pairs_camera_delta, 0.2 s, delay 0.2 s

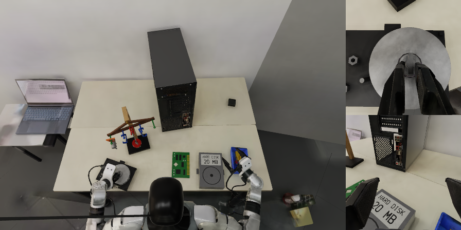R 282 196 1003, -52 -67 53, 85 -48 23, 81. L -288 312 1067, 25 -11 96, 94 25 -21, 12. Camera 1147, -3 -53 -85

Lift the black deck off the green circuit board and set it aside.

R: position x=+0 y=+0 z=+0 rotation rx=-0.1 ry=+0.0 rz=+0.0 grip=+1 | L: position x=-38 y=+9 z=-1 rotation rx=-1.6 ry=-4.5 rz=-5.9 grip=-12
